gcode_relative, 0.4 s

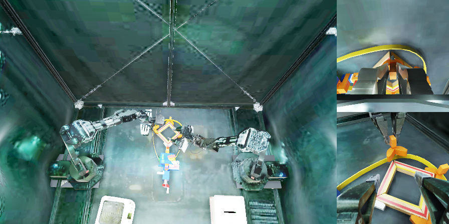R 194 -25 87, 38 86 -34, 91 -41 0, 49. L 242 94 73, -1 -38 -93, 99 -10 3, 11. Camera -226 20 1231, 44 -2 -90, 1 -100 2

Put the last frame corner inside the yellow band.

T1 G91 G1 X-0.1 Y0.7 Z-0.4 A0.0 B0.0 C0.0 S49.9
T2 G91 G1 X0.5 Y0.9 Z0.2 A0.0 B0.0 C0.0 S0.0
